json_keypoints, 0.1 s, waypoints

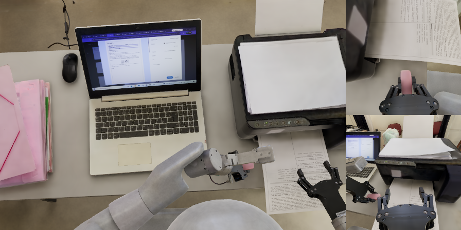R 246 -325 191, 92 25 -30, 25 -97 -3, 71. L 286 -165 53, 10 -58 -81, -99 -16 0, 26. Camera 103 60 1147, 31 -1 -95, -3 -100 0
{"right": {"points": [136.0, -355.4, 226.9, 234.9, -281.7, 191.8, 257.9, -369.3, 189.4]}, "left": {"points": [274.7, -95.7, 150.3, 263.8, -168.9, 53.1, 308.8, -161.6, 53.3]}}

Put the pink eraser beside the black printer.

{"left": {"points": [267.8, -106.4, 128.4, 268.7, -177.3, 31.1, 288.4, -174.2, 31.1]}}
